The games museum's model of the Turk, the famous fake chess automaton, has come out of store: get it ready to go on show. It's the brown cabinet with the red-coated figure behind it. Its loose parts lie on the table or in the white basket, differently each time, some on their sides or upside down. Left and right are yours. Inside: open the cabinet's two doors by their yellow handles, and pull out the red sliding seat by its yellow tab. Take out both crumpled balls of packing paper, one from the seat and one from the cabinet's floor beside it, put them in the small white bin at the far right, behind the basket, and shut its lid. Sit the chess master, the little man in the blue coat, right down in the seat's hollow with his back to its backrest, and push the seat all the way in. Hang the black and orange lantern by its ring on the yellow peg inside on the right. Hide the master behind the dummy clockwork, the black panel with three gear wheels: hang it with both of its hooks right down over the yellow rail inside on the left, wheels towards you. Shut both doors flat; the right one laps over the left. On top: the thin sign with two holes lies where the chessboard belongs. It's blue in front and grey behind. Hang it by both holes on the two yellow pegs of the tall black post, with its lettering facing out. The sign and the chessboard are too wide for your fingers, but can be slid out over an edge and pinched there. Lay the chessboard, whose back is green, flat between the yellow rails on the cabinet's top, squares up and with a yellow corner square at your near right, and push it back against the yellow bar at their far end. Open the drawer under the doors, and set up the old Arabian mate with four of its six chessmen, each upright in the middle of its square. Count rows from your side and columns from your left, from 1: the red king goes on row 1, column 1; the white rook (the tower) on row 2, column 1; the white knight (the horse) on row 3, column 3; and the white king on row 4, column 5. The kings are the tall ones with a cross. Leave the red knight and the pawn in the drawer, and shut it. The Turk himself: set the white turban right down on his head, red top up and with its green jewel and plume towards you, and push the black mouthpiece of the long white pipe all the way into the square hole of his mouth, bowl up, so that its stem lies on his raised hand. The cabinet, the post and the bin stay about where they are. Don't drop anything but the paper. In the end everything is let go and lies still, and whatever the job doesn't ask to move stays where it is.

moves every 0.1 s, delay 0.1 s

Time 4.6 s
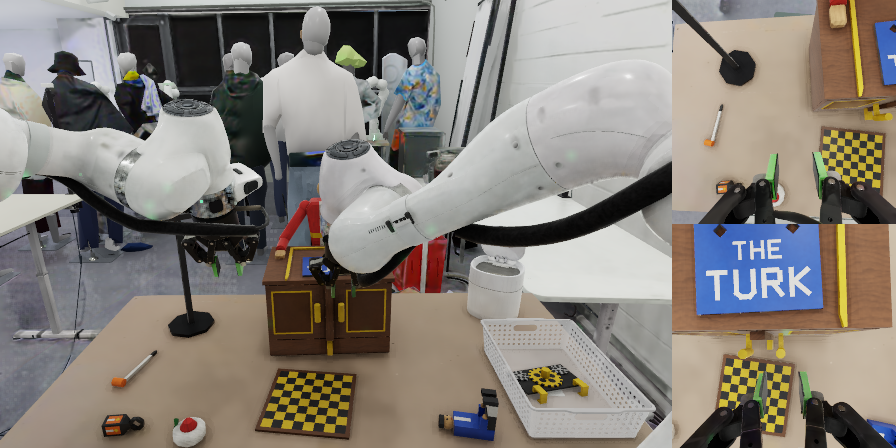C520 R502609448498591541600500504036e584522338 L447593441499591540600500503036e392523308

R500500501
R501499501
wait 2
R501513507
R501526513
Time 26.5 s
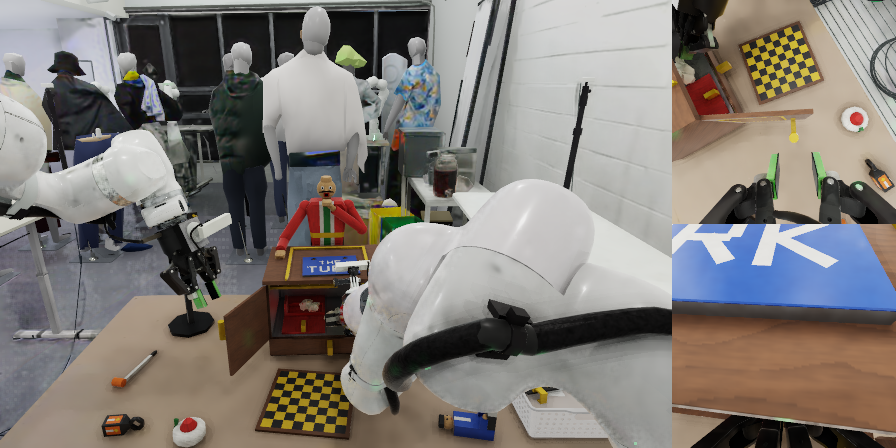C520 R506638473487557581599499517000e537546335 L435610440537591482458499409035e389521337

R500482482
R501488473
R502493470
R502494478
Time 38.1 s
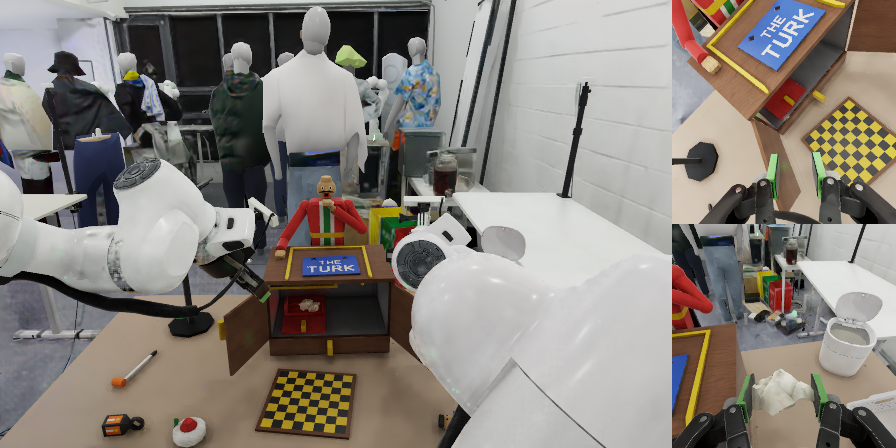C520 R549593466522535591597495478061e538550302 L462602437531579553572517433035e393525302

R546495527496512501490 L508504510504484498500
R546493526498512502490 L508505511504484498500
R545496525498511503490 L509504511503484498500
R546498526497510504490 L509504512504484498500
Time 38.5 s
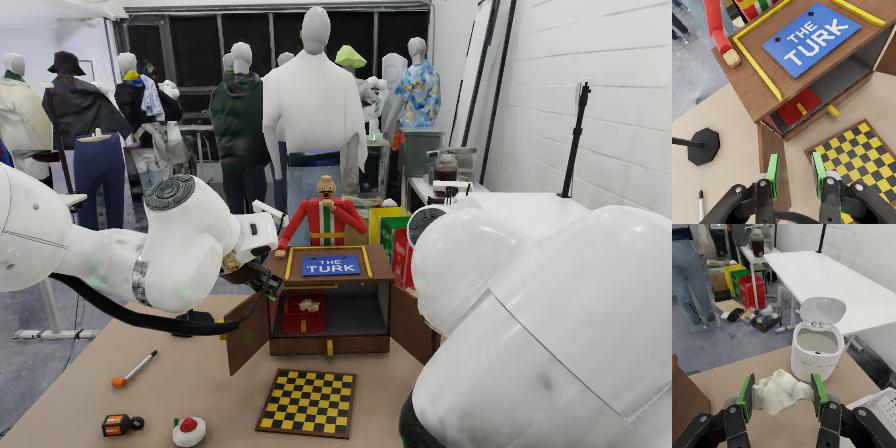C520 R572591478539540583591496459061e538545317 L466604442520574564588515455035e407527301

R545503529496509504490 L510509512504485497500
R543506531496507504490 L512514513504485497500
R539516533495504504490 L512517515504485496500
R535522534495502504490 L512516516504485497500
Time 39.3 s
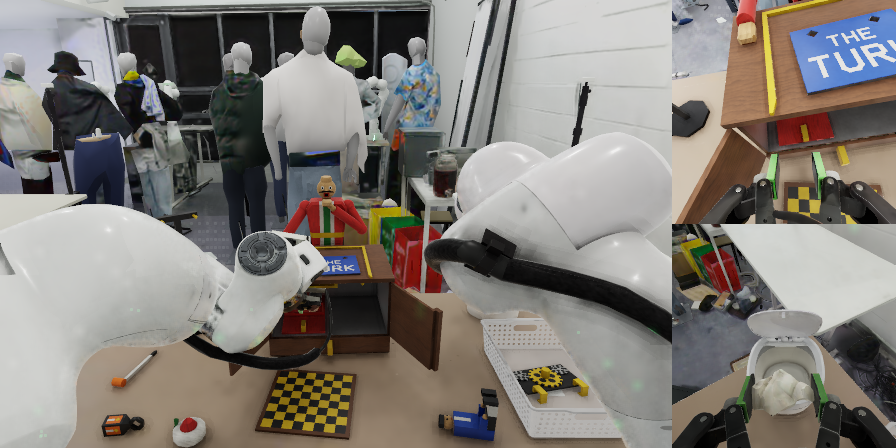C520 R602604501542555572586500449061e553537351 L476622454501567574600505494035e438539307

R510522519 L512524511503495496500
R507518515 L508518508502496498500
R505511510 L505507505
R505509507 L502502502
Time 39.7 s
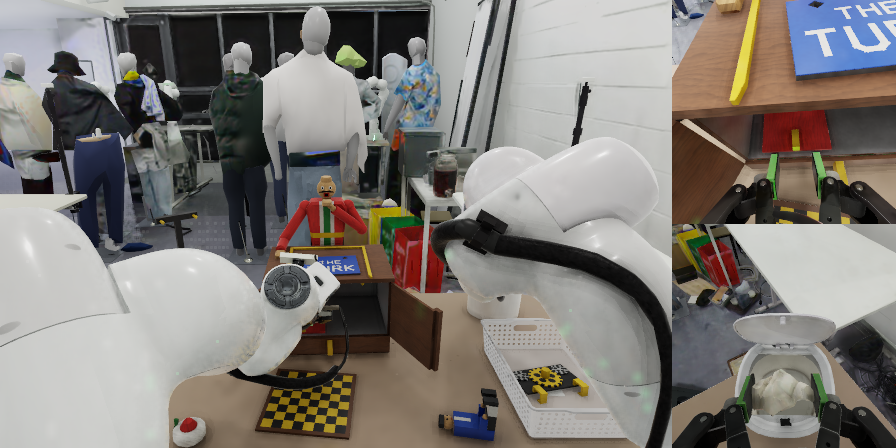C520 R606613509541557571587499450061e557539362 L480632459498564576600500502035e449547313

R503503504
R501501502
R500500501501501500522
R501500500501501500522
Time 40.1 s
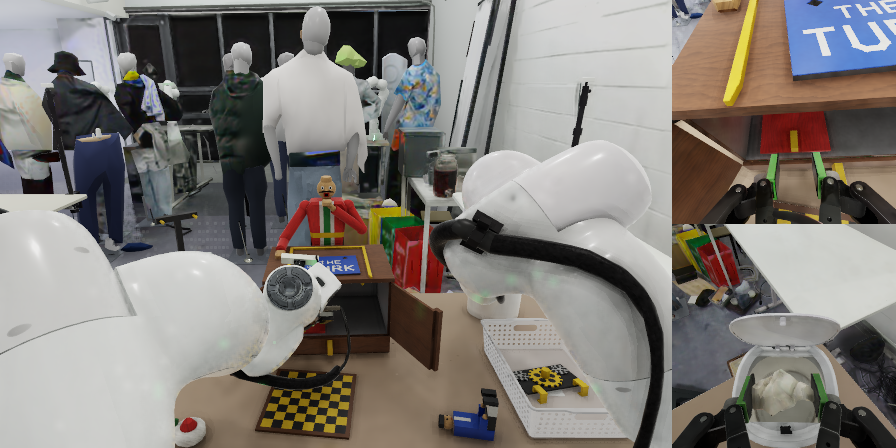C520 R607614510541557571587500450061e557541364 L480633459498564577600500502035e450547313

R501500500500500500522
R501499500500500500516
R501499500500500500507
hold
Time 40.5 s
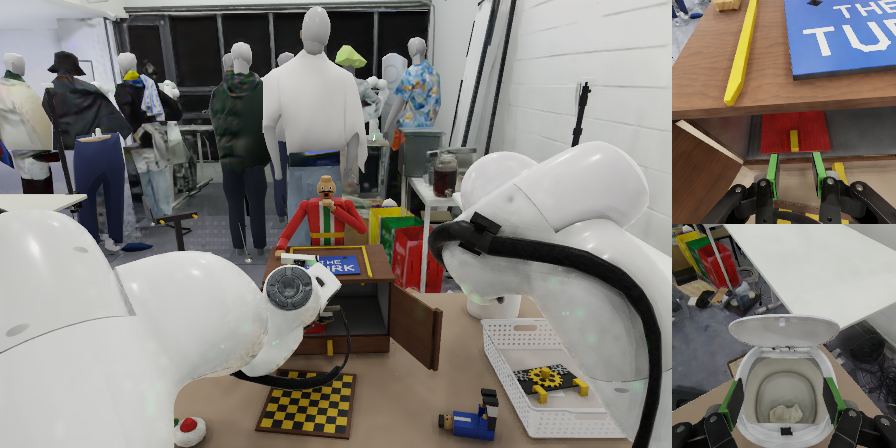C520 R607614510541557571587500450083e557541364 L480633459498564577600500502035e450547313

hold
hold
hold
hold
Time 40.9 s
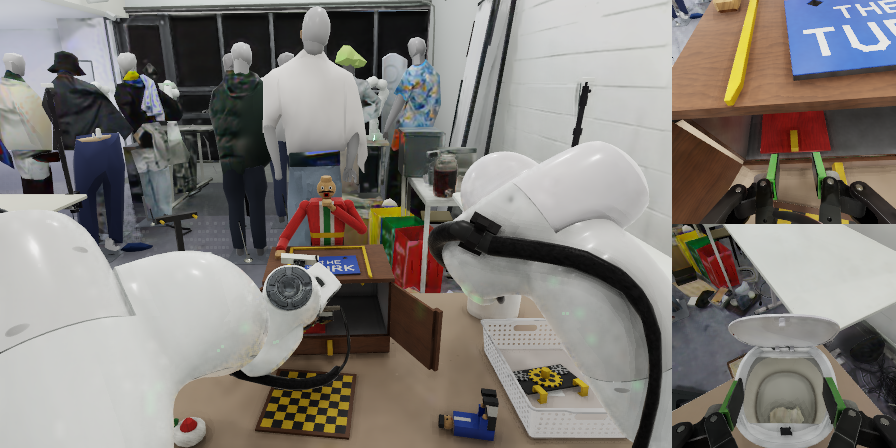C520 R607614510541557571587500450083e557541364 L480633459498564577600500502035e450547313

hold
hold
hold
hold
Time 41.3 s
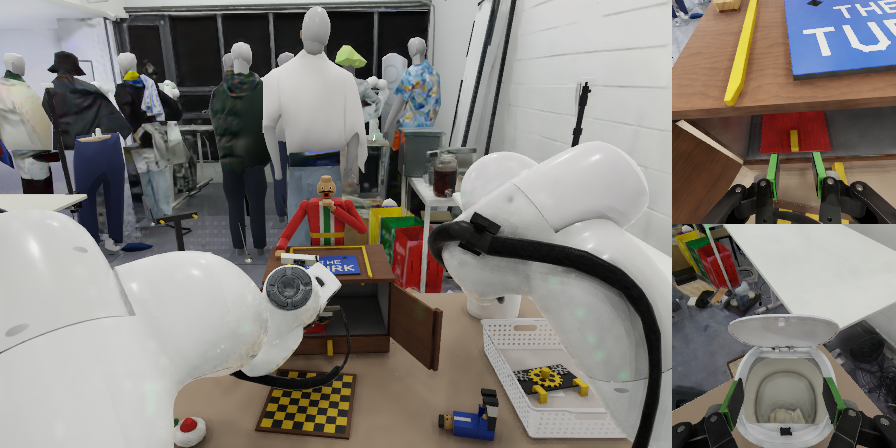C520 R607614510541557571586500450083e557541364 L480633459498564577600500502035e450547313

hold
hold
hold
hold
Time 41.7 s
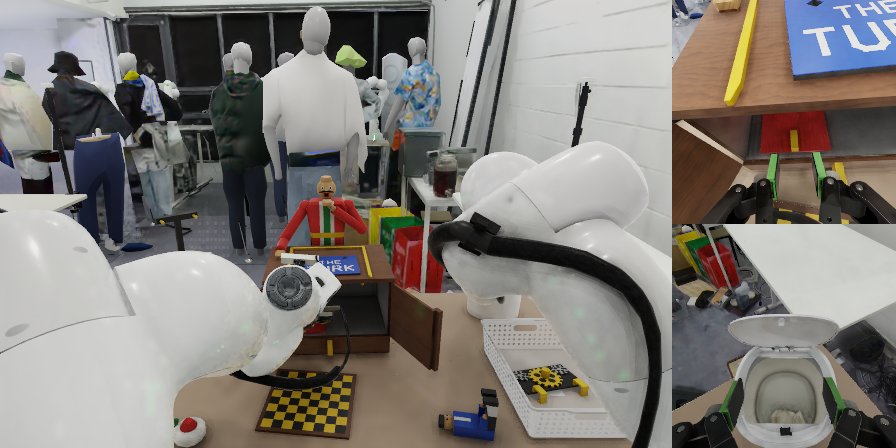C520 R607614510541557571586500450083e557541364 L480633459498564577600500502035e450547313

hold
hold
hold
L500508510
L499516519
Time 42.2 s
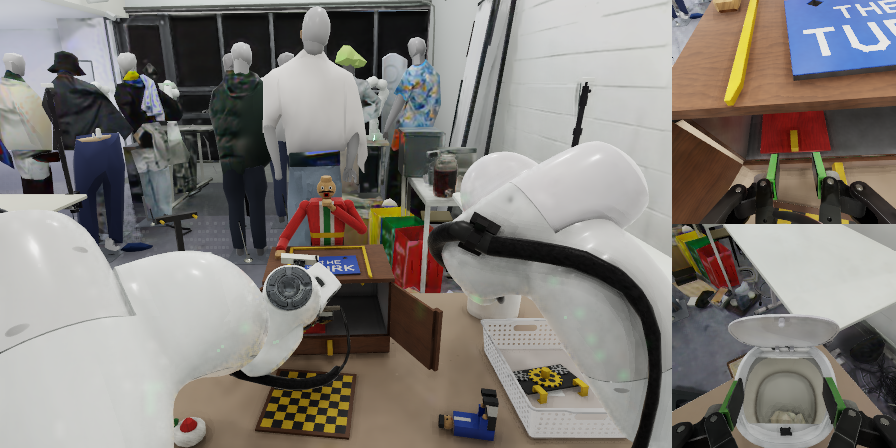C520 R607614510541557571586500450083e557541364 L480633459498564577600500502035e450548314

L499519524
L501515521
L503510512
L502508509
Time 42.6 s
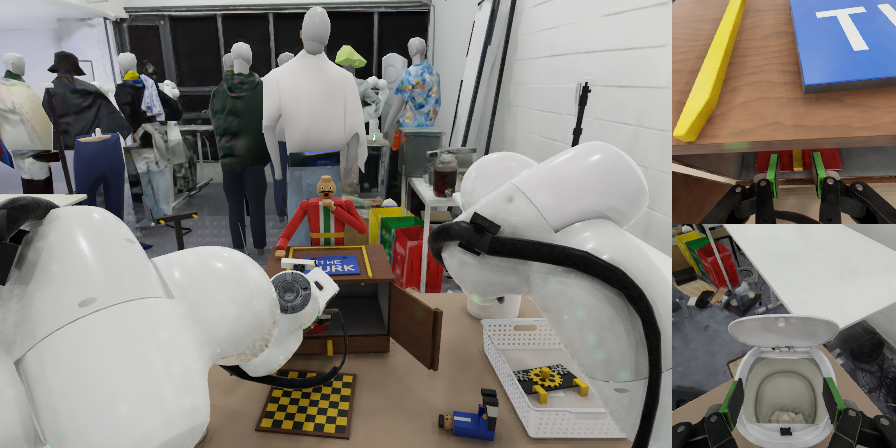C520 R607614510541557571586500450083e557541364 L480639467498565576600500502035e453549323

L501505505
L501502502
L501501501500500500466
L500501501500499500466
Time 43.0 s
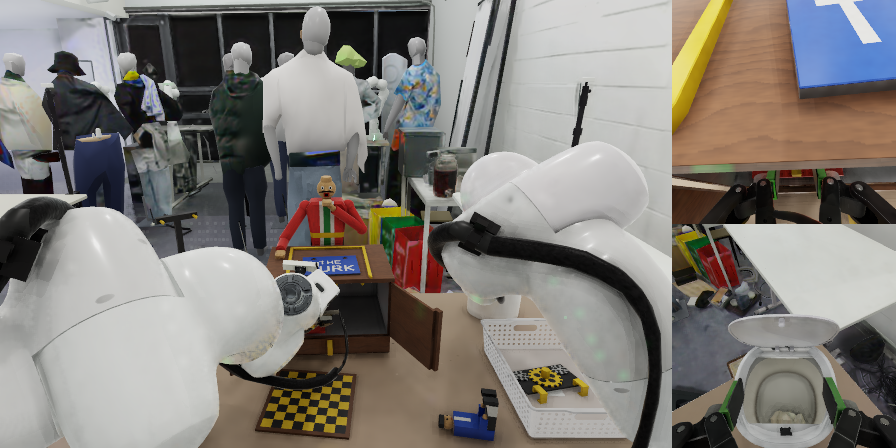C520 R607614510541557571586500450083e557541364 L480640468498564576600500502033e454550325

L500501501500499500469
L500501501500500500478
L500500501500500500487
L500500501500500500490
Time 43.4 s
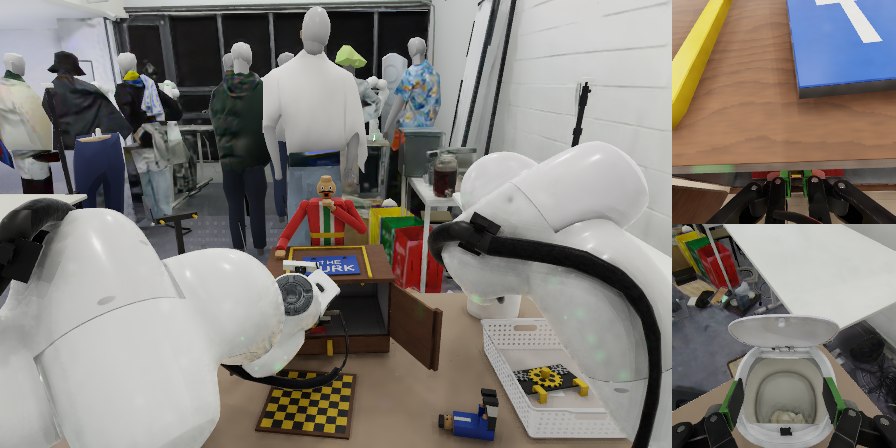C520 R607614510541557571586500450083e557541364 L480641468498564576600500502011e454550324

L500500501500500500490
L500500501500500500490
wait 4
L501500486
L501500471
L501500469
L501500469
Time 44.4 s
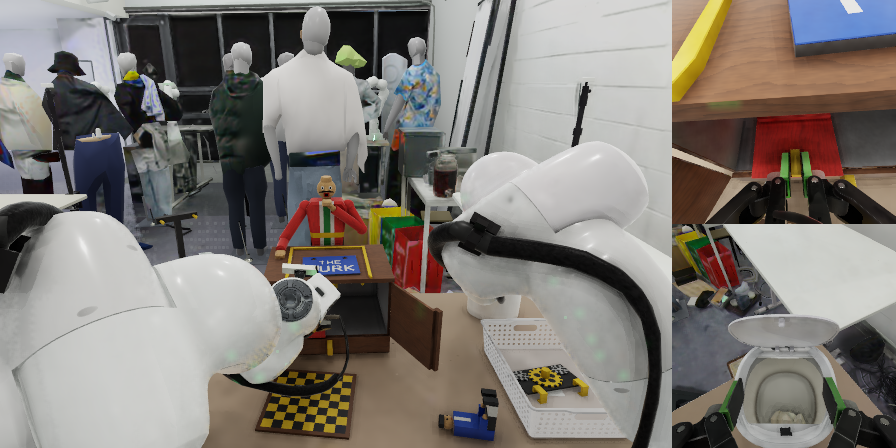C520 R607614510541557571586500450083e557541364 L480641460498564576600500502011e453550318

L501500470
L501500473
L501500469
L501500469
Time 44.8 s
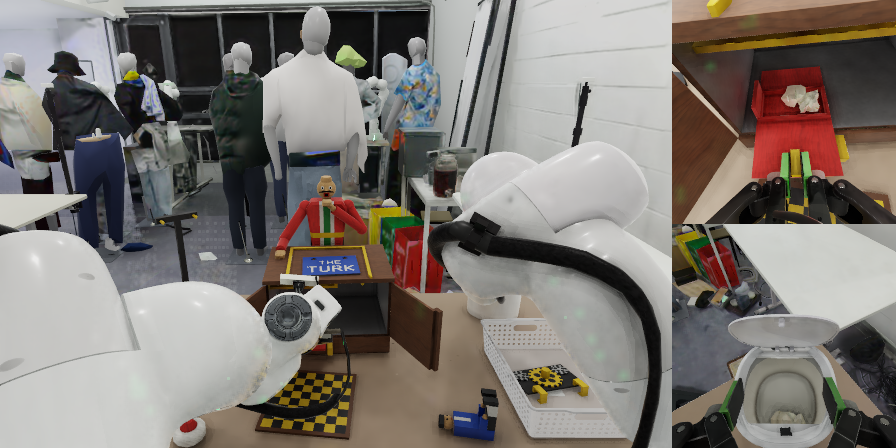C520 R607614510541557571586500450083e557541364 L480641451498564577600500502011e451550308

L501500474
L501500475
L501500477
L501500474
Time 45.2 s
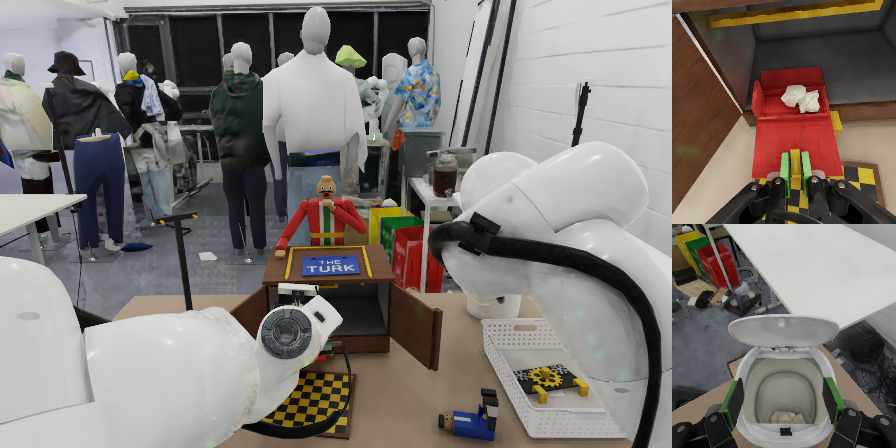C520 R607614510541557571586500450083e557541364 L480640441498564577600500502011e448551298

L501500473
L501500486500500500522
L500500496500500500522
L500500501500500500521
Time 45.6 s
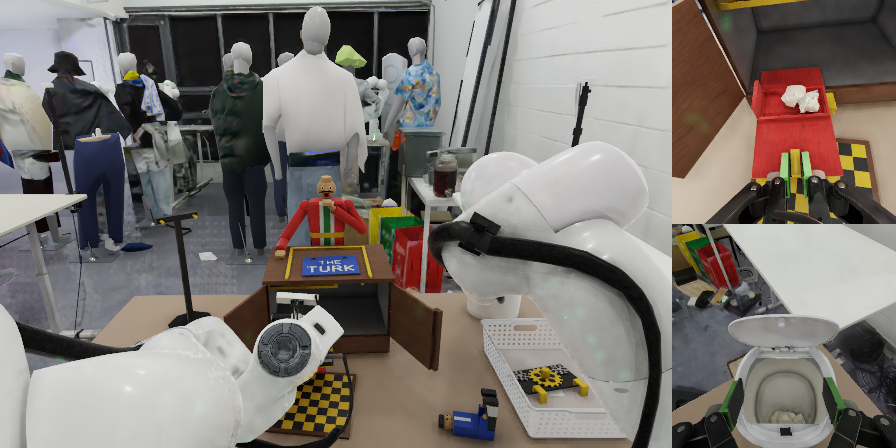C520 R607614510541557571586500450083e557541364 L481640433498564577600500502016e444553290

L500500500500500500512
hold
hold
hold
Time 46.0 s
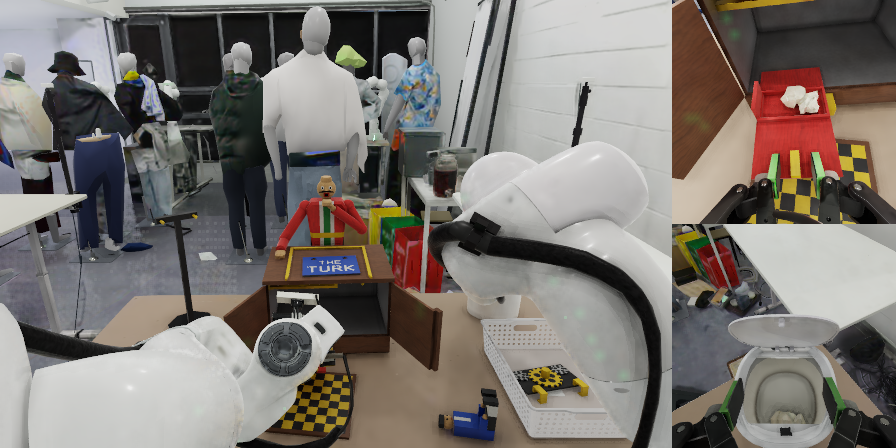C520 R607614510541557571586500450083e557541364 L481640433498564577600500502033e444553290

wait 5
L500495494
L500490488
L500480476
L500475470
L499483480
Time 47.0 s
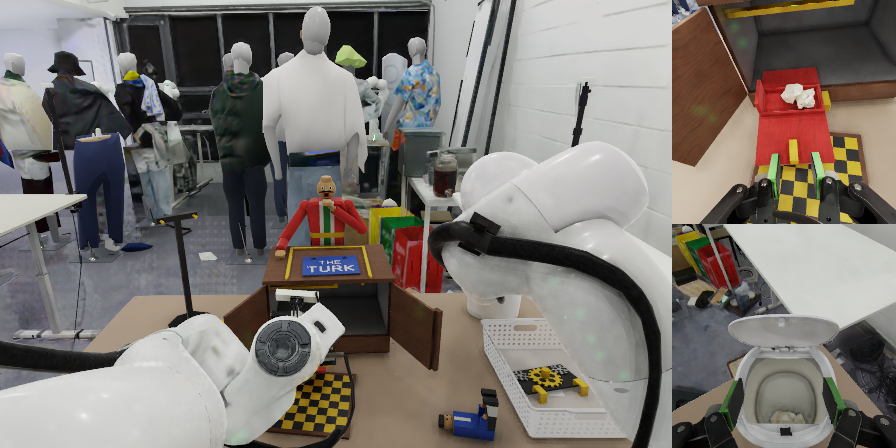C520 R607614510541557571586500450083e557541364 L481634425499564577600500502033e439553283

L498496494
L497502506
L501500504
L502500499
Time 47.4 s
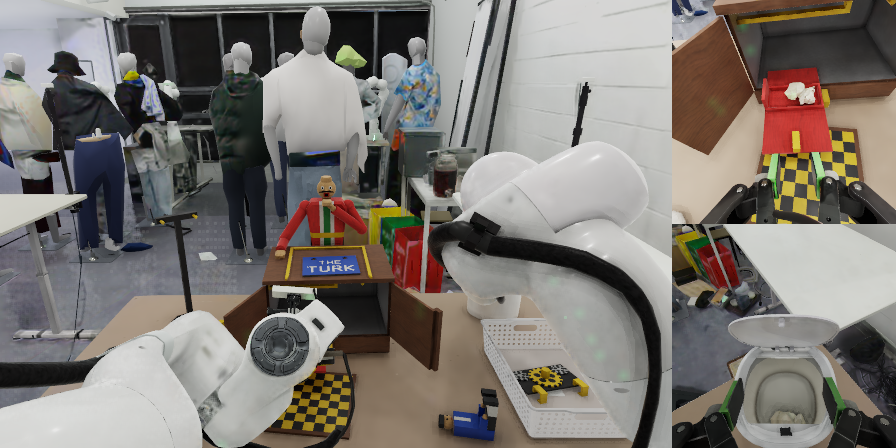C520 R607614510541557571586500450083e557541364 L481632424498564577600500502033e435554278

hold
hold
hold
hold
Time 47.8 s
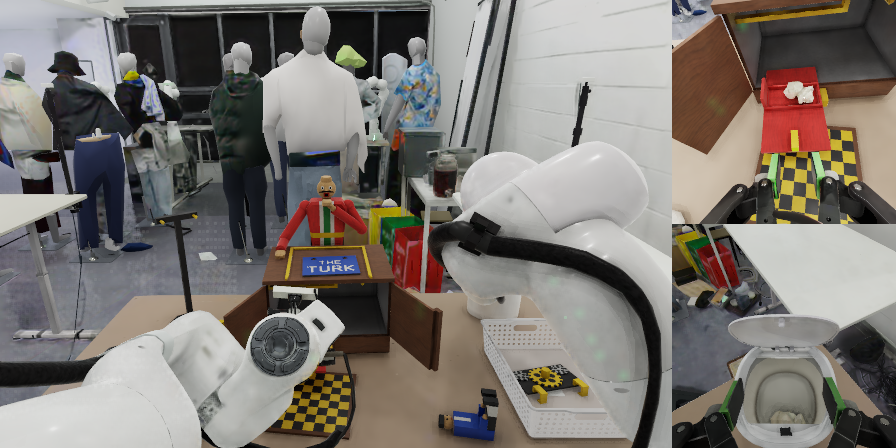C520 R607614510541557571586500450083e557541364 L481632424498564577600500502033e434554278

hold
hold
R482492487497501502500 L491480505
R463484475495502503500 L481459510501501501500
R450479465493502505500 L471450511501501502500
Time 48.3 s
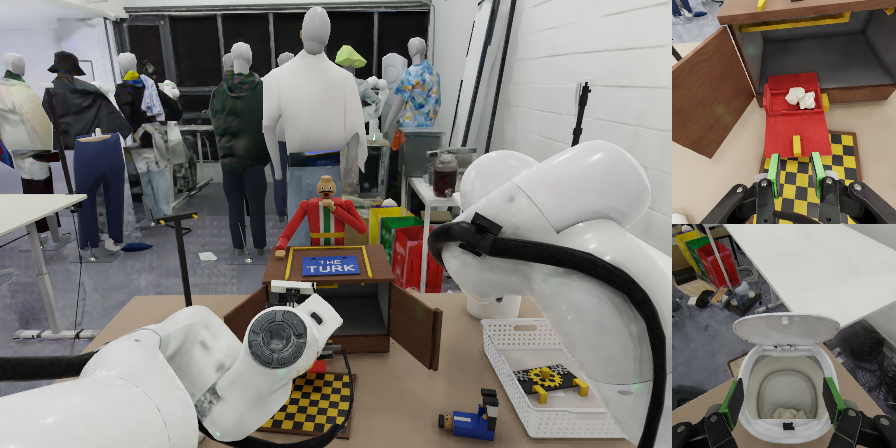C520 R603612508541558570586500449083e556540361 L479627426498563577600500502033e433553278

R456481465493502504500 L471456508501501502500
R462482468494502504500 L466460510501501502500
R459482468494502504500 L462461512500502502500
R455483467493501504500 L459466511
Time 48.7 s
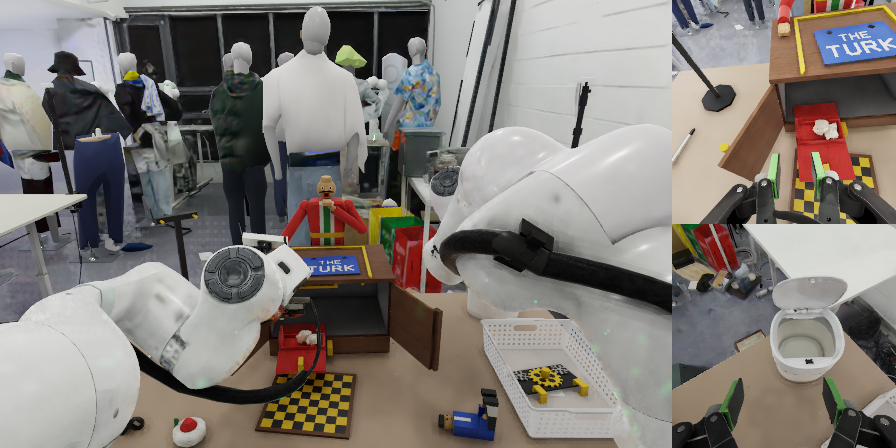C520 R584604495539566564585501447083e555533343 L465608431497562578600503501033e424548276

R456485467493501504500 L459468510499502501500
R457487469494499504500 L457471509499503501500
R456489469494498504500 L454472508499503501500
R455494468493496503494 L452476506499503500500
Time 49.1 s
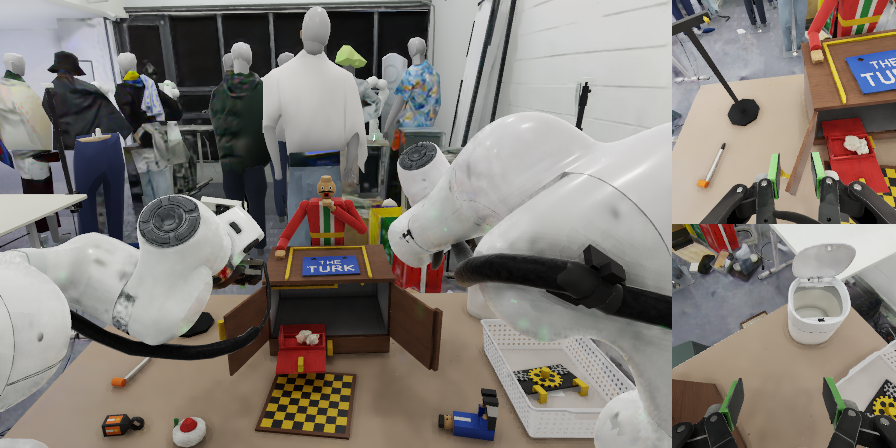C520 R565597482535573558585501447083e555531330 L447595436499563578600504498033e415544276

R454496469493494502494 L452478505498503500500
R453501470494492502493 L450483503498504500500
R454504472495491501500 L449486502497505500500
R453507473496491499500 L449488500497505499500
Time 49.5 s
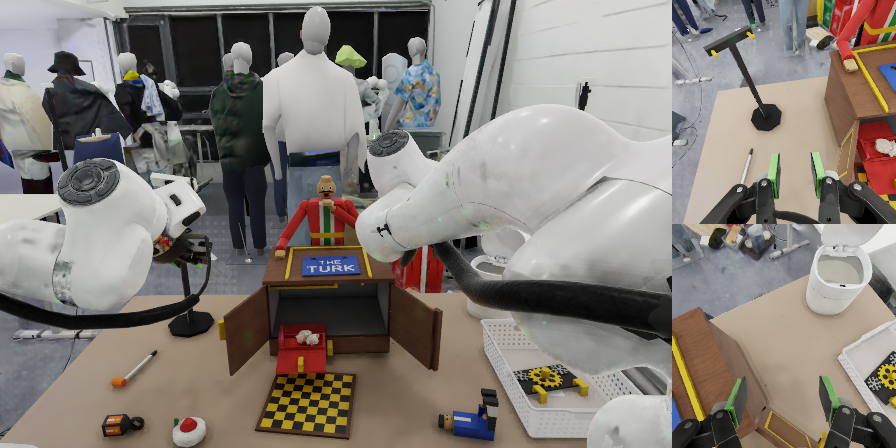C520 R542596469527579555591499458074e556531320 L423586440502565576600504493033e404541276

R452507474498491498500 L449487499497505499500
R451507475499492497500 L459484498497506498500
R451508476499493497500 L468482497496507497500
R451511479499493497500 L480483497497507498500
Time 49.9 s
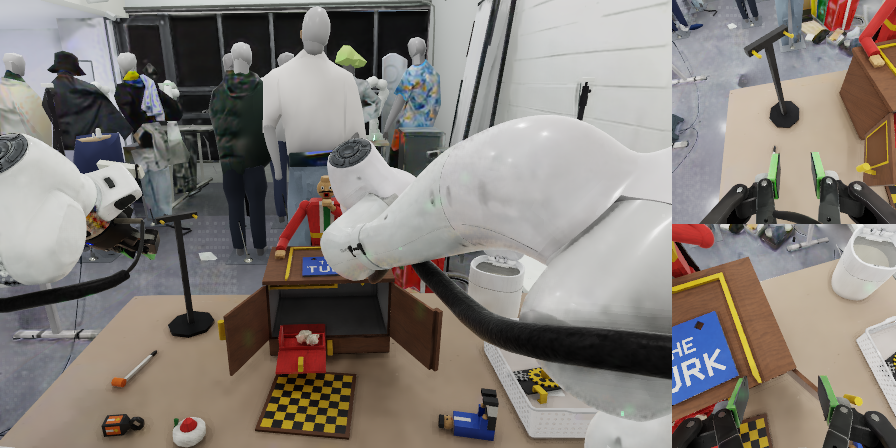C520 R523598460523579557595495468074e555532315 L406581440508568573599502487033e396540276

R451513480499492497500 L485488498498505499500
R453520483497491498500 L495496499
R454525485494490500500
R458534491491489504500 L503499499
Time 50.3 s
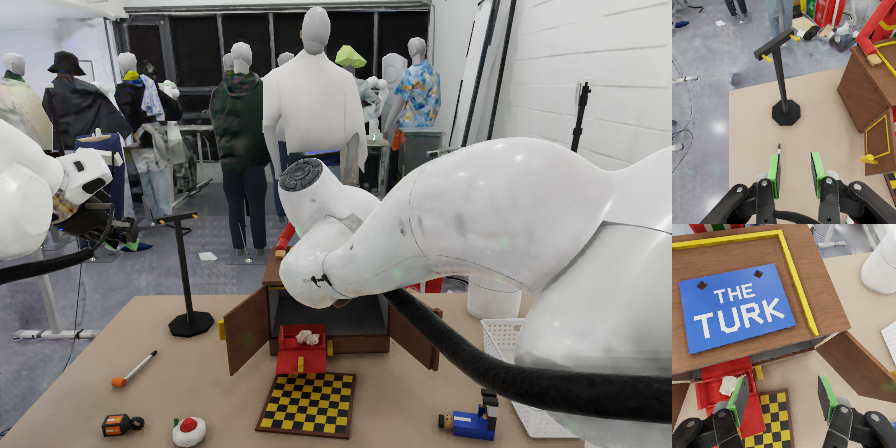C520 R503605452519579558598491481074e552534314 L400577439513570571598500482033e391540276

R461539495489488506500 L502499499
R469538499489489506500 L502499499
R473533499490490506500
R480523498492493505500
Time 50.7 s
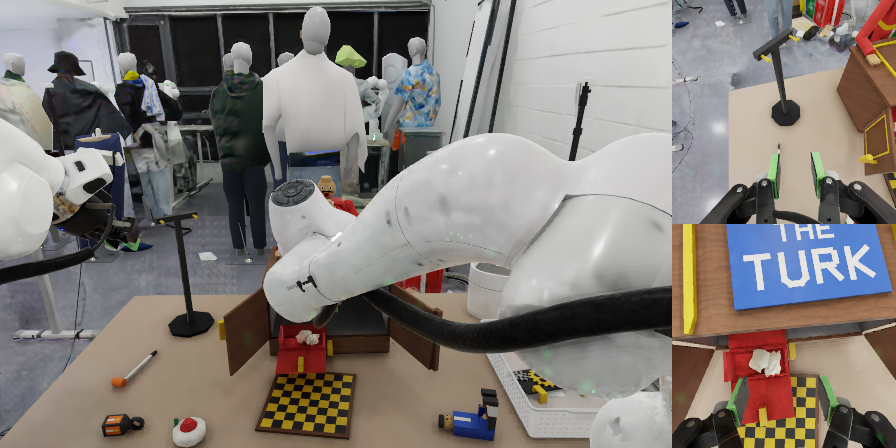C520 R487621450503588547600497499074e552533325 L400577439513570571598500482033e391540276

R485518498494495503500
R492508498497497501500
R496503498 Le505500500
Le505500500
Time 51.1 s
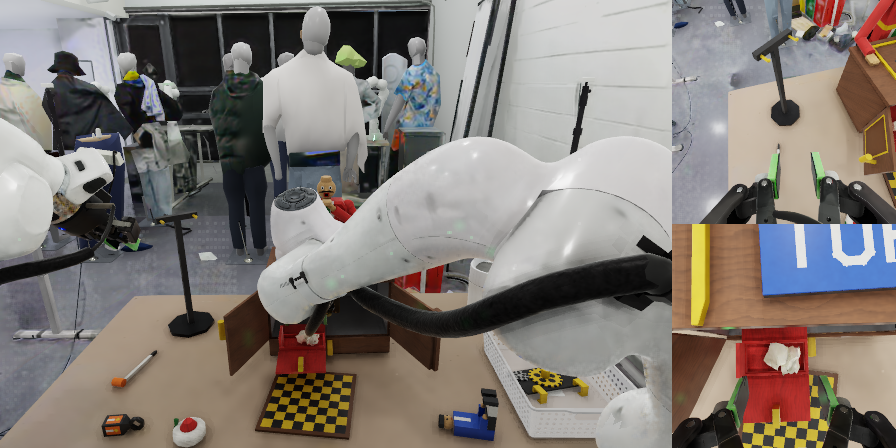C520 R483626449499590543600500503074e551534330 L401577439513569571598500482033e392540276

hold
hold
hold
hold
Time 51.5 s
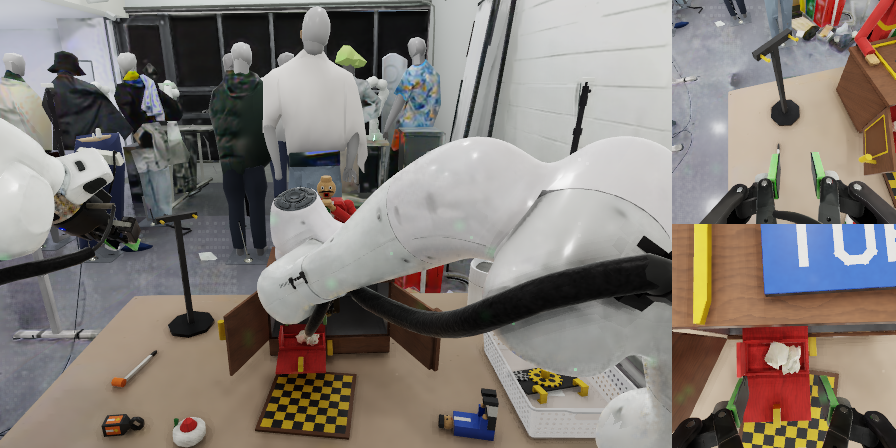C520 R483626449499590543600500503074e551534330 L401577439513569571598500482033e392540275

hold
R500513506
R500527512
R499527514
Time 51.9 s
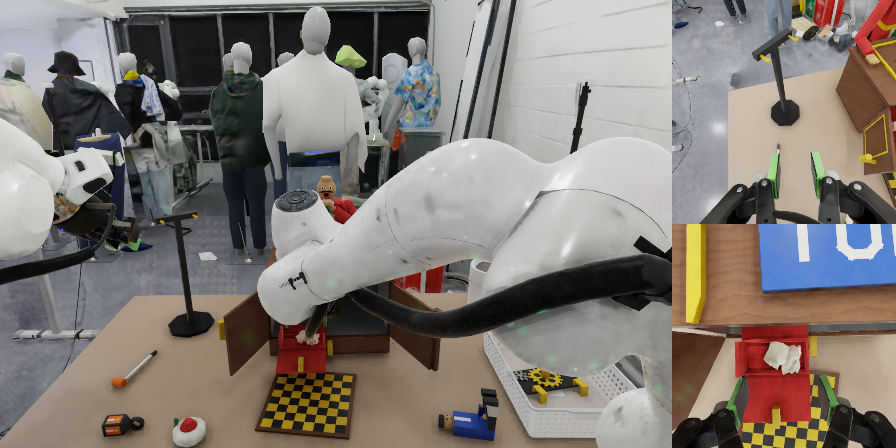C520 R484629450499591542600500504074e550535330 L401577439513569571598500482033e392540275

R497519511
R495513507
R499514508
R499513508
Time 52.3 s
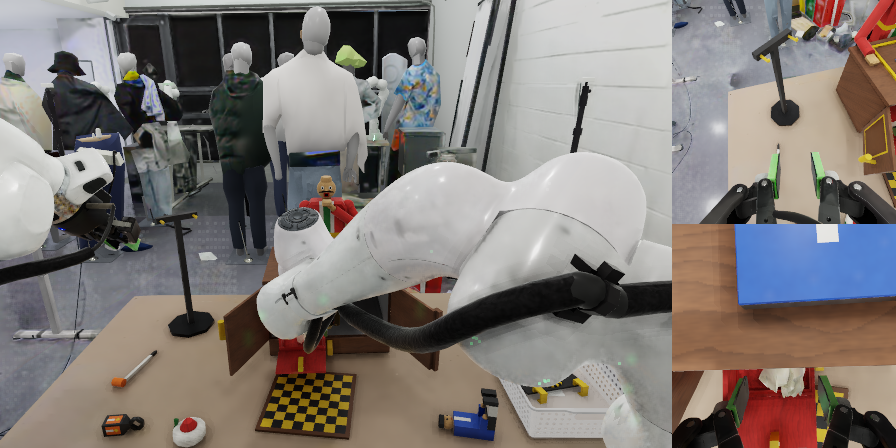C520 R483637454499591542600500503074e545539333 L401577439513569571598500482033e392540275

R497506502
R499501502
R499500502501500501460
R499501501500500501460
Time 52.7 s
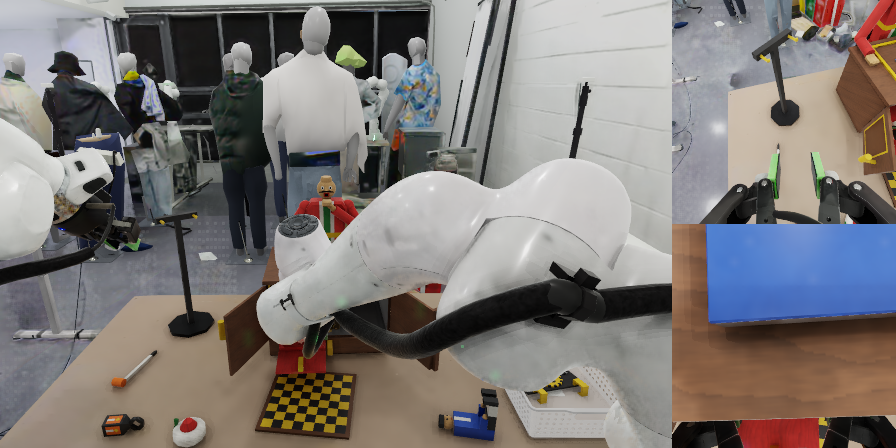C520 R483639455499590543600500503073e543540334 L401577439513569571598500482033e392540275

R500502500500500500460
R500501500500500500460
R499500501500500500460
R500500500500500500460
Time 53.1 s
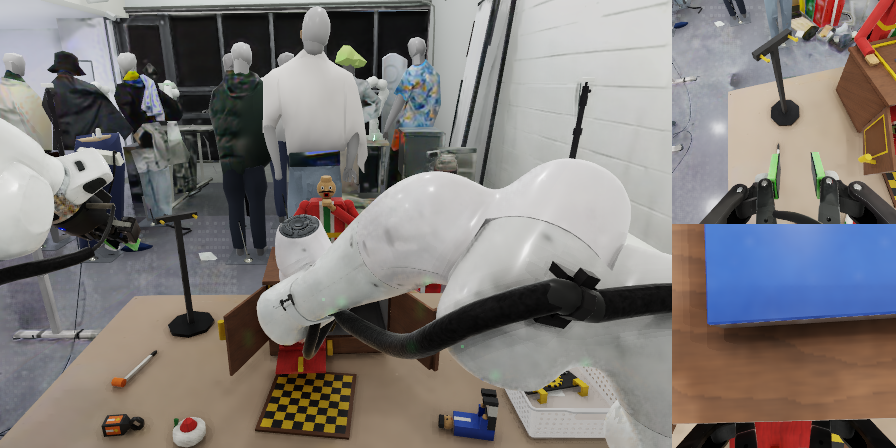C520 R483639455498590543600500504046e543540334 L401577439513569571598500482033e392540275

R500500500500500500460
R500500500500500500460
R500500500500500500460
hold
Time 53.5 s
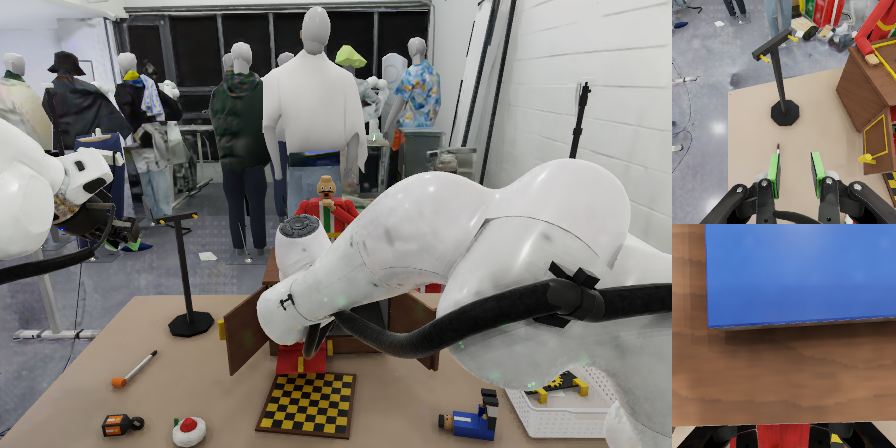C520 R483639455498590543600500504044e543540334 L401577439513569571598500482033e392540275

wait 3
R500491500
R500483500
R501473494
R501471489
R501469481
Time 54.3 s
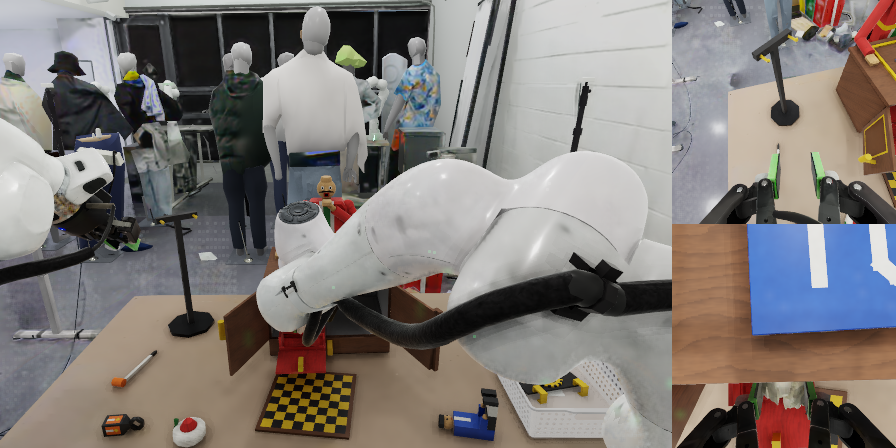C520 R483632454498590543600501504044e546538333 L401577439513569571598500482033e392540275

R502467476
R503480483
R503494494
R503503504
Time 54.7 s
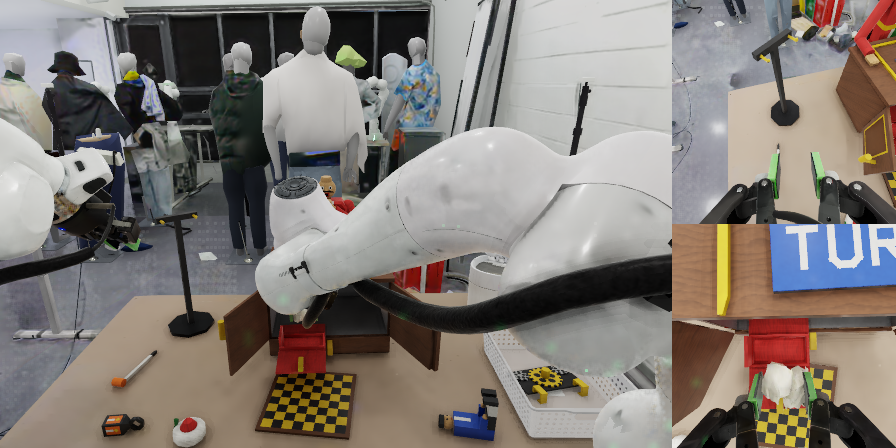C520 R483621447498591542600501504045e553532328 L401577439513569571598500482033e392540275

R499501501
hold
hold
hold
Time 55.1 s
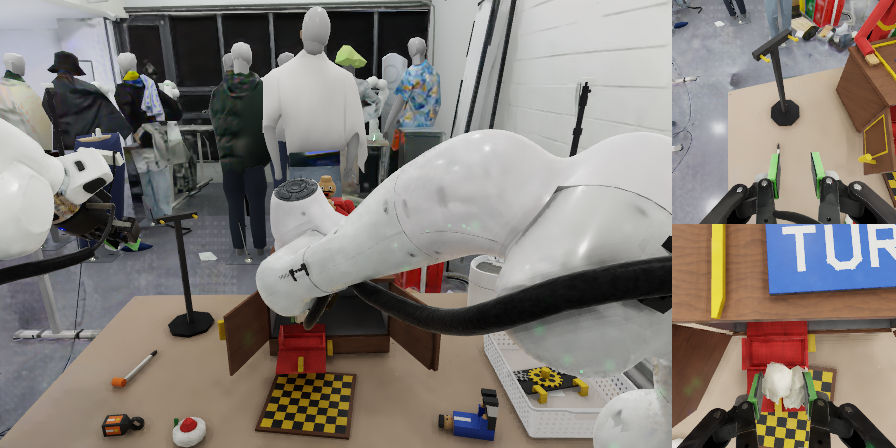C520 R483622448498590543600500504044e553532327 L401577439513569571598500482033e392540275

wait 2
R515482502502502500490
R531464503505505499490
R540456502505506499490
R539461501505506499490
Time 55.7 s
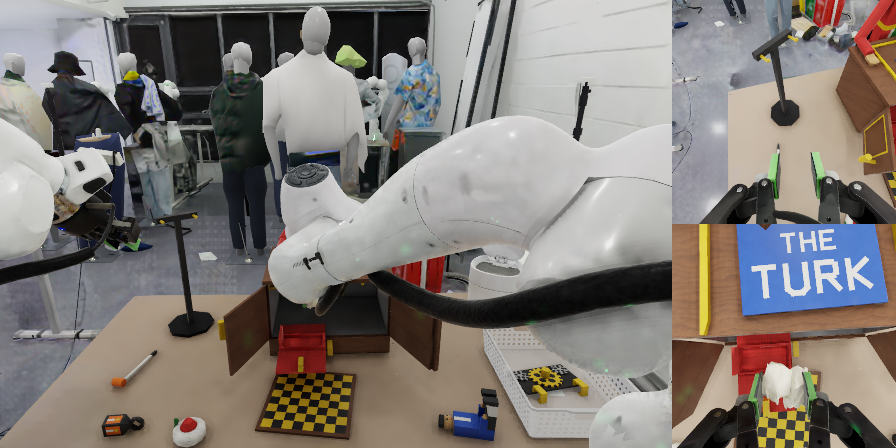C520 R491612450501588547600500499044e556530324 L401577439513569571598500482033e392540275

R542468510507507499490
R545473515507508498490
R547484521507508498490
R547490525507508498490
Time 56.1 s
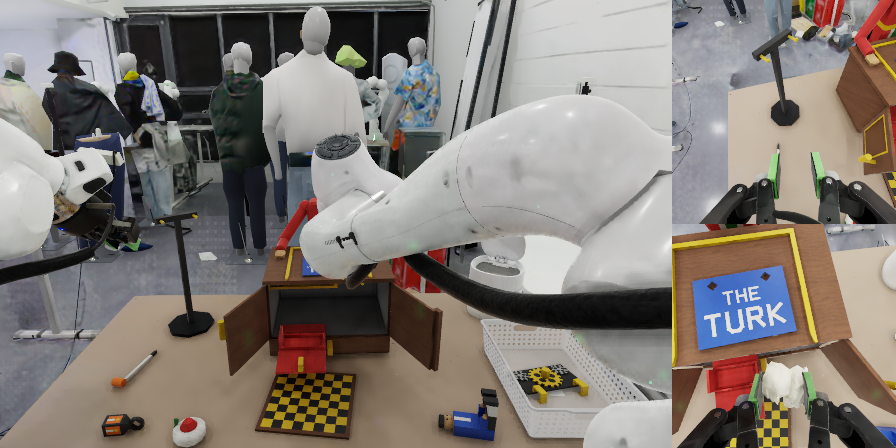C520 R511598456509583555599499486044e561529317 L401577439513569571598500482033e392540275

R548497528508507498490
R547499530508507498490
R546501529508508498490
R547502528508508498490
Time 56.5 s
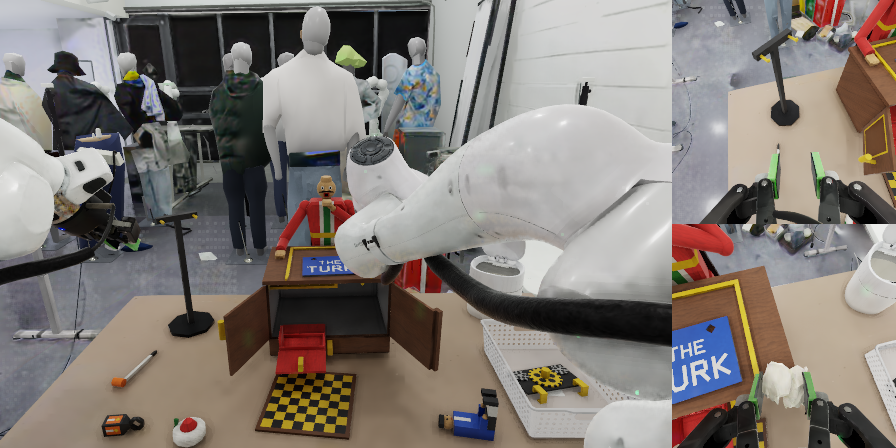C520 R532596468517576562597499475044e558530317 L401577439513569571598500482033e392540275

R548504525508508497490
R549505522508508497490
R550505520508508497490
R550506518508508497490
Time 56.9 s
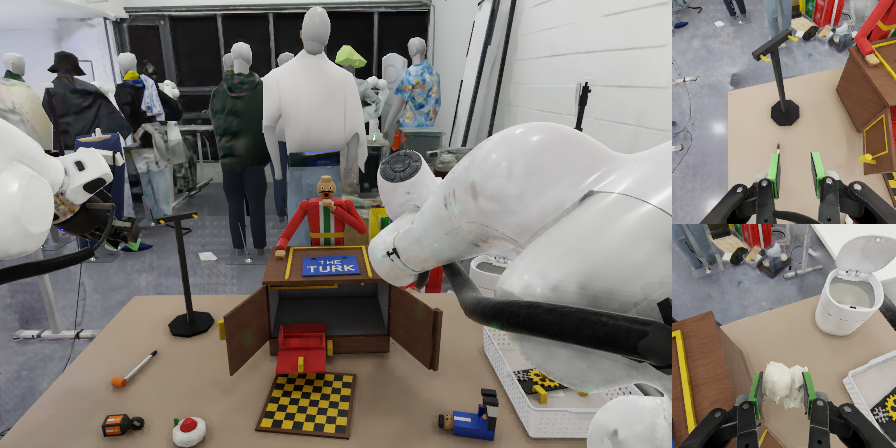C520 R551597476527569567593499464044e554532320 L401577439513569571598500482033e392540275

R550508519507507498490
R549509522506506498490
R547510526504504498490
R547510528503503498490
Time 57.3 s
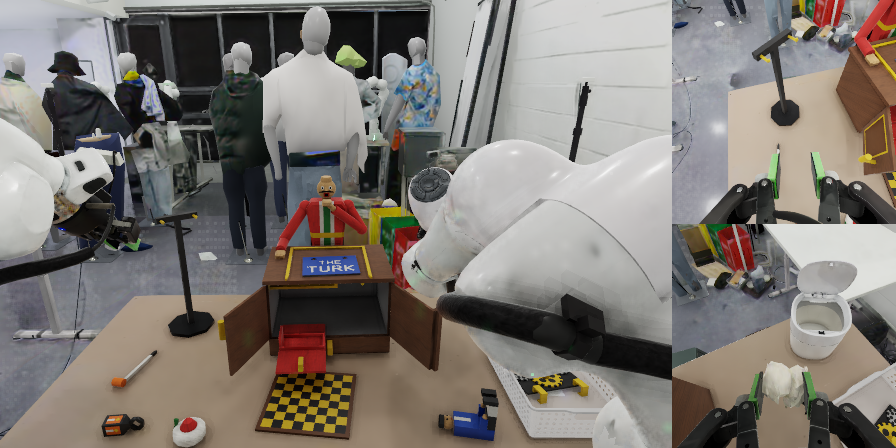C520 R572599484536562570589499455043e550535328 L401577439513569571598500482033e392540275

R544511529502502499490
R543511530502502500490
R542511531502501500490
R542512532502501499490
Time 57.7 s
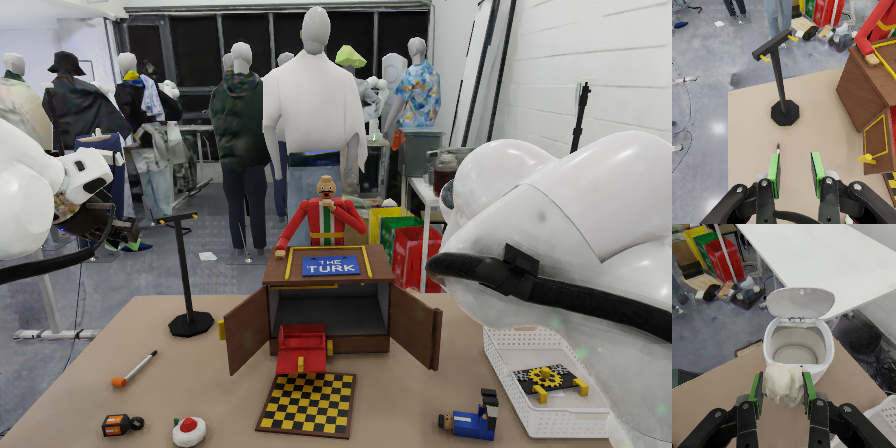C520 R592603495540558571587499451043e551536343 L401577439513569571598500482033e392540275

R532516529
R524520526
R511520519
R508518516
